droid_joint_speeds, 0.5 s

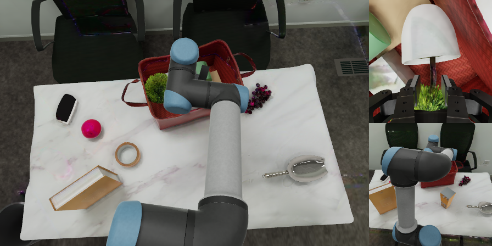R joints -195 -73 98 -116 -87 97, 601 -6 167, 2 5 -100, -93 38 -1, 27. Camera 205 34 1104, 28 -4 -96, -12 -99 1

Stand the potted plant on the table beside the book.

[0.01, 0.08, 0.07, -0.15, 0.00, 0.01, 0.71]
